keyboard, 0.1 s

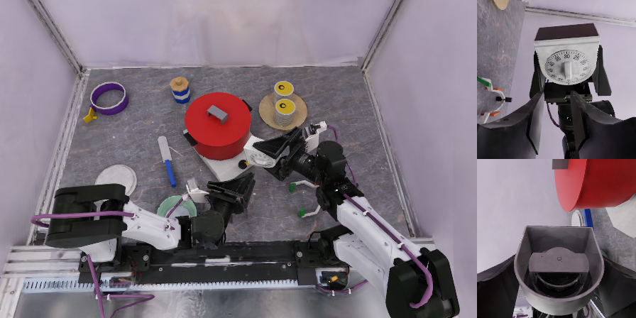R 72 703 390, -74 20 64, 19 98 -9, 79. L 33 716 316, 35 4 93, -9 -99 8, 32. Camera 903, 1 88 47, 100 -1 0

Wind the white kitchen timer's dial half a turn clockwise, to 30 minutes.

R> x41 L> x1
